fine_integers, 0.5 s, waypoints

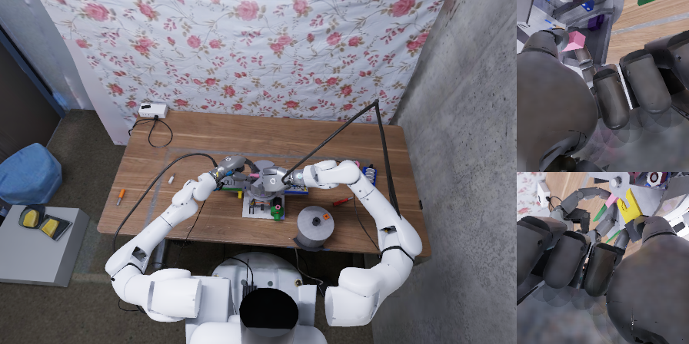R 467 -16 232, 59 8 -80, -4 -99 -12, 10, tips -53 -154 225, -53 -172 227, -21 -142 134, -1 -145 130, 17 -145 120. L 543 52 164, -1 -51 -86, 100 -4 1, 10, tips -71 157 212, -72 176 213, -35 150 115, -15 151 116, 7 157 113. Camera -93 26 1264, 51 0 -86, 5 -100 2
46675,-1604,23168,-28845,1101,-9422,955,-5261,-15395,22537,-5310,-17176,22740,-2058,-14181,13359,-84,-14481,13011,1731,-14547,11956,54321,5182,16420,19569,18793,-5284,971,-7142,15702,21245,-7196,17644,21347,-3536,14958,11493,-1542,15116,11554,740,15721,11305

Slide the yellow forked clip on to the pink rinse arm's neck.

47308,777,20576,-29486,109,-11083,0,-5263,-15388,22541,-5306,-17165,22736,-2057,-14177,13364,-87,-14488,13001,1731,-14547,11955,54307,5172,16405,19566,18793,-5270,0,-7143,15693,21250,-7198,17651,21349,-3536,14958,11493,-1542,15116,11554,740,15721,11305
